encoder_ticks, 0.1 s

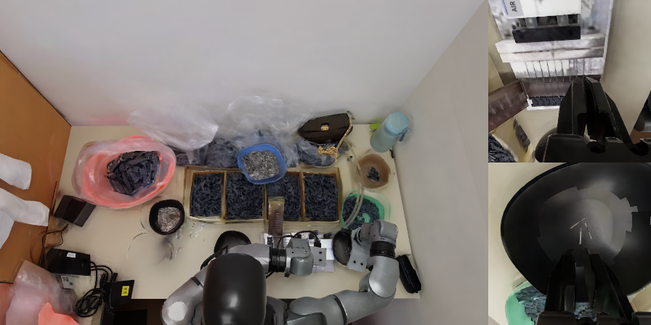R joints -48 -74 36 33 -81 -78 15, 218 -337 28, 0 0 -100, 29 96 0, 8. L joints -101 -29 -71 44 -31 91 -41, 164 -138 52, -2 1 -100, -100 6 2, 2. Camera 26 -4 1120, 39 1 -92, 3 -100 0
1497,1202,2458,2424,1129,1160,2213,8,901,1714,1239,2549,1693,3085,1579,2

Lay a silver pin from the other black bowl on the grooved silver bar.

1497,1202,2458,2424,1129,1160,2213,8,917,1674,1255,2640,1715,3063,1601,0
